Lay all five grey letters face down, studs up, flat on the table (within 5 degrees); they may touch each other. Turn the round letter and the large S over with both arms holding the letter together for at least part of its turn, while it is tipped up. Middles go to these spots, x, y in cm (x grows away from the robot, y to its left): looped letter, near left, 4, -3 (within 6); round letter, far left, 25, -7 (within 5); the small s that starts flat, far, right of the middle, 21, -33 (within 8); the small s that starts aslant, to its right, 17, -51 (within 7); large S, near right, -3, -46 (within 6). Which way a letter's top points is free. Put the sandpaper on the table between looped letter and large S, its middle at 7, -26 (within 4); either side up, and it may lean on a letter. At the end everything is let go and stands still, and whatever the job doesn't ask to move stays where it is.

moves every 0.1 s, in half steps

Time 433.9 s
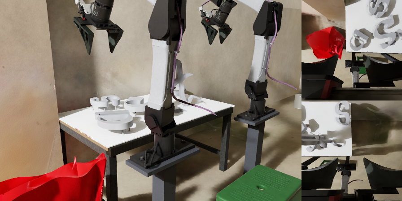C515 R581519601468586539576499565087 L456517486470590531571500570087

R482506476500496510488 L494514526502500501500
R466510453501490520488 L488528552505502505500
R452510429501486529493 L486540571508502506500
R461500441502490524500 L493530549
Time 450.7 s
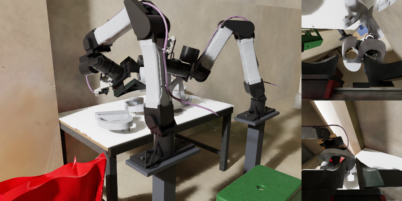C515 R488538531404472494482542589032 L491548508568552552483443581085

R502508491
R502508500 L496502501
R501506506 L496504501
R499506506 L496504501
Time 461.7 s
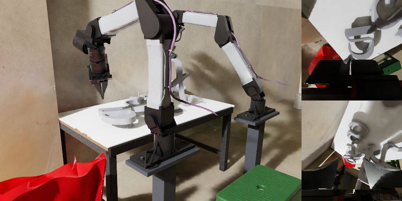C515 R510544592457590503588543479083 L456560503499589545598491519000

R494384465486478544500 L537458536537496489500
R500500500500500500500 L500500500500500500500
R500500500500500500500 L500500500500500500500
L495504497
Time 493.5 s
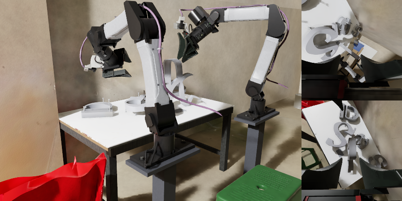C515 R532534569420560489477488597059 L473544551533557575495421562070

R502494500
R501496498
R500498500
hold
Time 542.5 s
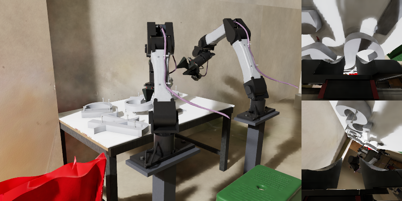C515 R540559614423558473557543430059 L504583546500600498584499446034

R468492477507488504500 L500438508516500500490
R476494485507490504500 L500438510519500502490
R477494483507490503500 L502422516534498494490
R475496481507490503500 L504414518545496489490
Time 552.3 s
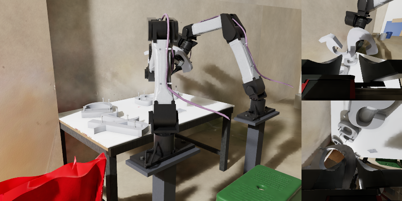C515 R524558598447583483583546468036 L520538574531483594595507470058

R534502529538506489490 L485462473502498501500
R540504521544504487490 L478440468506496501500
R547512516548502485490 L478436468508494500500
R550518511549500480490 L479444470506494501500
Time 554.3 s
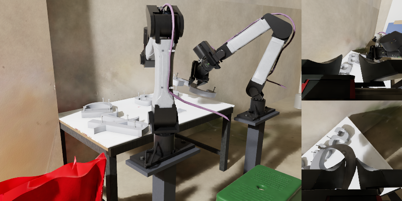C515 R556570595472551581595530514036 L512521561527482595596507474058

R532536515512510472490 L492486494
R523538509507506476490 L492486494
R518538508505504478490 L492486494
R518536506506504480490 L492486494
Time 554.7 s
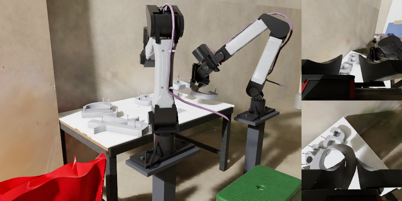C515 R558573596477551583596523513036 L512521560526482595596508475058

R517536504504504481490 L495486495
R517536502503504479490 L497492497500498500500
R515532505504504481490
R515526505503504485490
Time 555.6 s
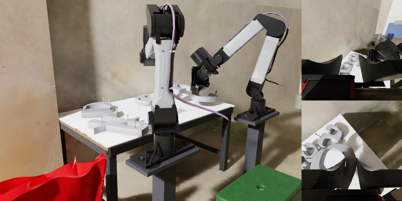C515 R559577596481552583598517512036 L512520560526482595597508475058

R511512504504502491490
R509508502503502493490
R504504501
hold
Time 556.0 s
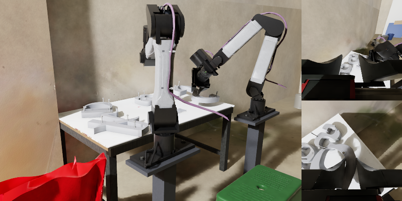C515 R560578596483551584598514511036 L512520560526482595597508475058

hold
hold
hold
R504518499497498495490
R505534497493500489490
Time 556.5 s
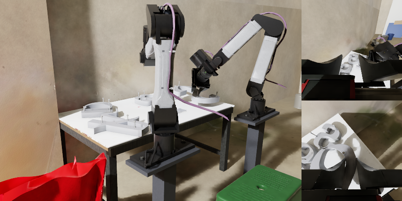C515 R560579596484552584599512511036 L512520560526482595597508475058

R509544496492500483490
R509540496492500485490
R507530496493500489490
R507524496494500491490
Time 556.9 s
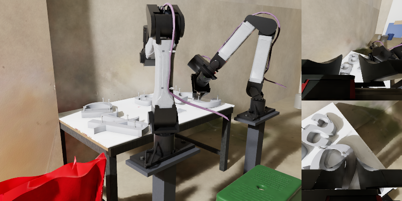C515 R562586596488556582599505511036 L512520560526482595597507475058

R505520497496500493490
R505516497497500495490
R504508499 L508512500491502506500
R502506500 L516526498482504510500
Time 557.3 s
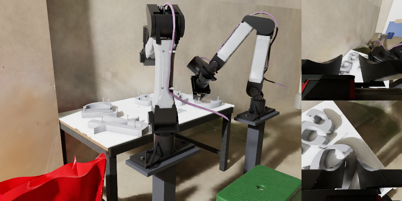C515 R562587595490557582599502511036 L512523560526488596597506475058

R502504500 L522528499479506517500
R502504500 L529518499482510521500
R502504500 L537512499485512522500
R501504498 L539512501485514522500
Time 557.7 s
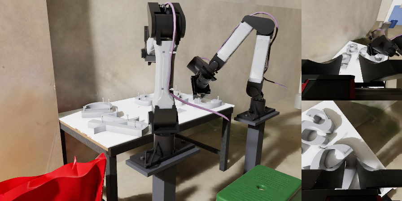C515 R562588595490557582599502511036 L514531559528507596596508472058

R502504500 L541514501485514522500
R502504500 L539514501485514522500
R502504500498500499525 L539516501485514522505
R501504498498500499525 L536516504485514522505
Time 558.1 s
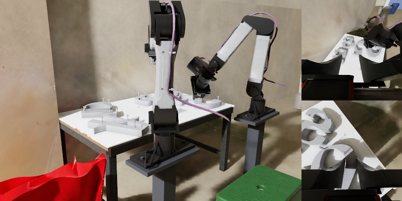C515 R562588595490557581599501511049 L520537557533525591592511464061

R500502498498500500522 L534520506485512522500
L535526508483512523500
L533536511480512521500
L534546513478512522500
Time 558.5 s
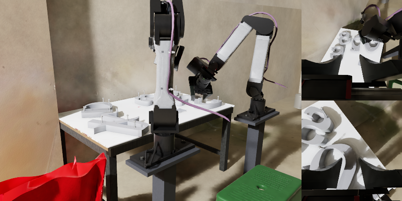C515 R562588595490558581599501511060 L525541556534539585589516457062

R491470504505500511500 L532552513476510520500
R483440508509500522500 L531552511474510521500
R487414515513504530500 L528546512478510520500
R497402521515508529500 L526544514480510519500
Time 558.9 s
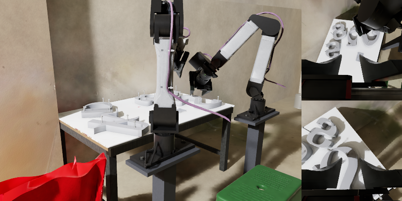C515 R561581596485553583599510511060 L529548555533555576585517451062

R503422520512508524500 L522536513485510514500
R526444531510516516500 L522534513484508512500
R550460539509522512500 L521534509484508512500
R570470545508526508500 L525536510482510512500
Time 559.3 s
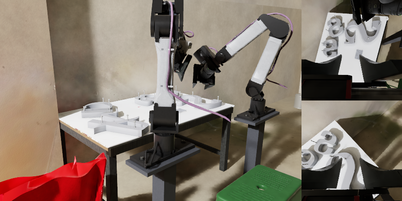C515 R566573600488549586598518503060 L531552555531565569583517447062

R552480529505518505500 L519530512488508509500
R557490525504516501500 L517532512488508509500
R568492527504520501500 L519534510484508510500
R584490534504524501500 L523540509482510512500
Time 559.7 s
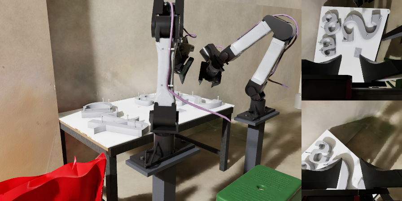C515 R577571606499547588597521490060 L533555555530572563581517443062

R555490522504514499500 L521534511488508509500
R554488520504512499500 L519532510488508509500
R563486522504516499500 L516532508484508510500
R579482529504522499500 L519538510482508510500
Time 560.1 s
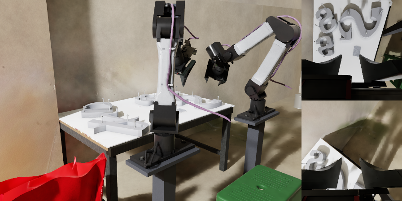C515 R587569610509545589595523479060 L534558555527578556579516440062

R554486518503514497500 L517534510487508507500
R554486518501514498500 L516534508485508508500
R561480523502518500500 L516534507484508510500
R575470530504524499500 L519538510482510510500
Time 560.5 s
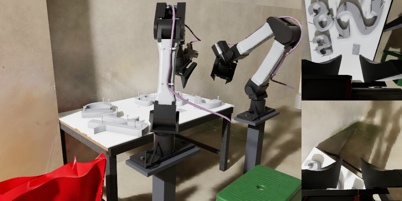C515 R598568613520545587592523467060 L535560555525583549577514437062

R571456532506526501500 L518546508480510511500
R564442534509526502500 L516550508480508511500
R555436534511524504500 L514548509482508510500
R537446528509516504500 L514540507485508508500
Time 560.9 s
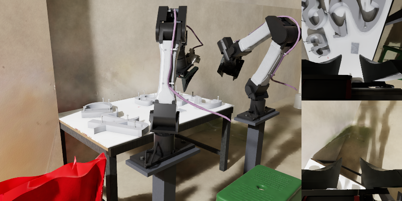C515 R609564617533545583585524454060 L535565555521589540574512434062

R532452523509514502500 L512540507489506505500
R527454520509514502500 L512542507489506505500
R525454519509514502500 L512544505488506503500
R523458517507514503500 L514544505488506503500
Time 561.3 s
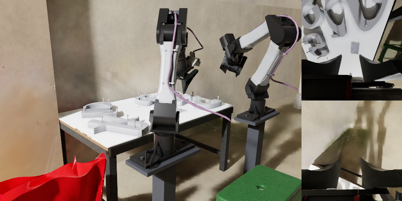C515 R613560619538544581582525449060 L535568555519591536574511433062

R520462516507514503500 L513540503490506502500
R518466516507512503500 L514536505492506502500
R518466514509512502500 L513536503492506502500
R520466514508512500500 L515536503490506502500
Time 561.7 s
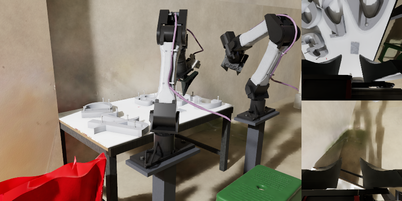C515 R616557620541544580579526445060 L535570555519592534573510433062

R520466514506512501500 L515538503490504502500
R515470513506510501500 L515534505492504500500
R511474510506508501500 L513530503494504499500
R508478508506506501500 L513526503494504499500
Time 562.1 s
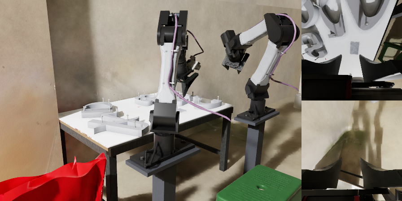C515 R617556621543544579578526443060 L535571555518593533573510432062

R508478508506506501500 L513526503494504499500
R506478509506504501500 L513526503494504499500
R506476509506504501500 L513528503494504499500
R506482507506504499500 L513524501494504499500
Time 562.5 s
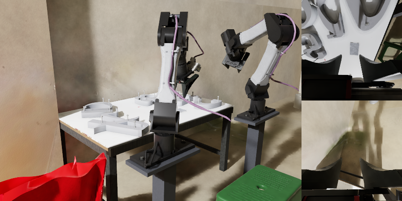C515 R617554621544543579577527442060 L536573555518594531573509432062

R505490503 L510512500
R502496501 L506502501
R500496502 L504498501
L504498501
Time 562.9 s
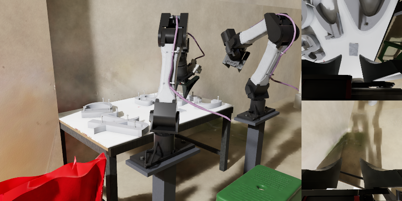C515 R618554621546542579576527441060 L537575555518594530572508431062

L504498501
hold
hold
hold
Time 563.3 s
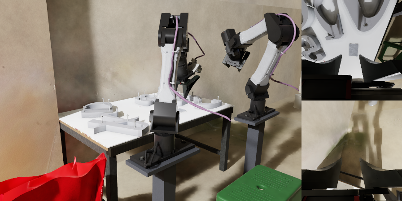C515 R618553622546542579576528441060 L537574556519594530572508431062

hold
hold
L501532498496502501500
L503562495490502500500
L503562495490502500500
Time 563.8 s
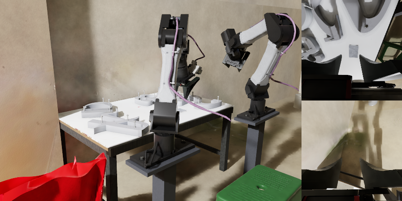C515 R618553622545542579576528441060 L537578556519594528571506430062

L501568485486502503500
L498562482486500503500
L497562480486500503500
L495562479484500504500
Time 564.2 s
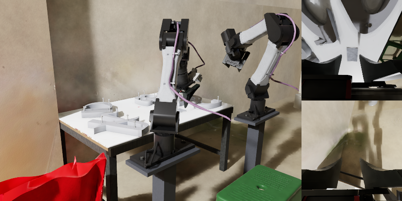C515 R618553622545542579576528441060 L538585555518596523571503430062

L493554479486500503500
L493544481488500503500
L494528483492500502500
L494522485
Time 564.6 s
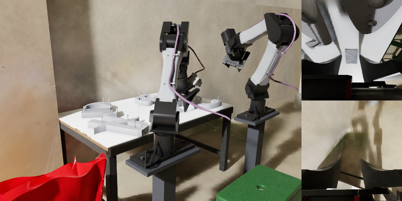C515 R618553622545542579576528441060 L538589555518597519571501429062

L494522485
L494522485494500501500
L494522485494500501500
L494520485
L494520485494500501460
L494520485494498501460
L491520488495498505460
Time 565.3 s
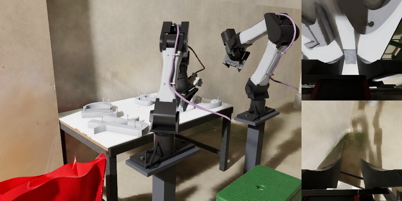C515 R618553622545542579576528441060 L539589554519596519570500429042

L489520488495498505460
L489520488495498505460
L489520488495498505460
L490490494503498503490
L492462502511498502490
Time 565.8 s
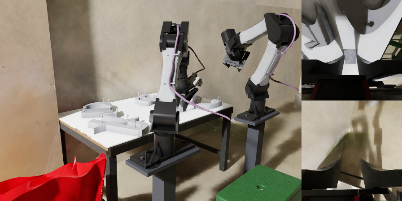C515 R618553622545542579576528441060 L539589554520596520570500429042

L465432517513492503490
L440404533515486503490
L419392542519484504490
L407386559527484502490
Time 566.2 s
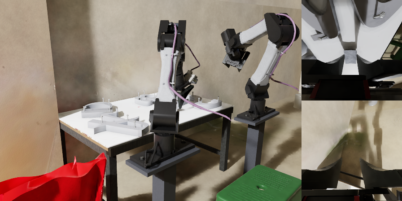C515 R618553622545542579576528441060 L531585555518596519574500432042

L405392549525488502490
L435406538523494503490
L436410534523494503490
L433414528521494503490
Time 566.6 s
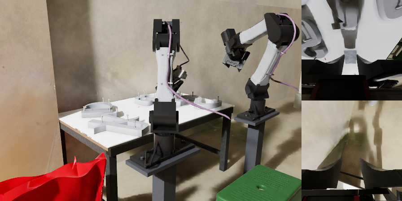C515 R618553622545542579576528441060 L520581558516596522577502436042

L425410530523492503490
L429412529523492503490
L450434522519494502490
L471448517516496500490
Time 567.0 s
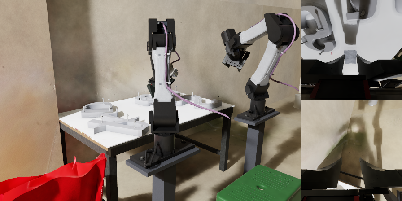C515 R618553622545542579576528441060 L511579560514596525579504439042

L481458515515496501490
L483464514512496499490
L481472509510496500490
L481476507508494500490
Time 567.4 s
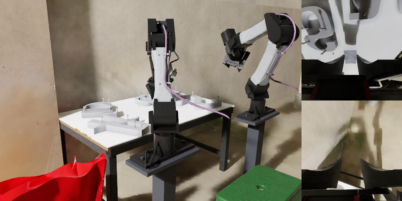C515 R618553622545542579576528441060 L510580561514595526579505439042

L482482504506496499490
L482484504506496499490
L482490504504494499490
L486488503504496499490
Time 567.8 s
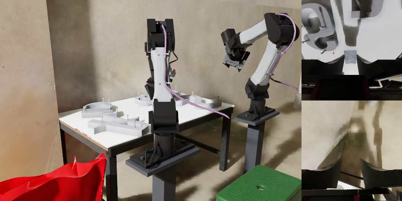C515 R618553622545542579576528441060 L509580561514595527580505440042

L489486505504496499490
L489486505
L489486505504496499490
L489486505504496499490
L489486505504496499490
L491486504
L497486505
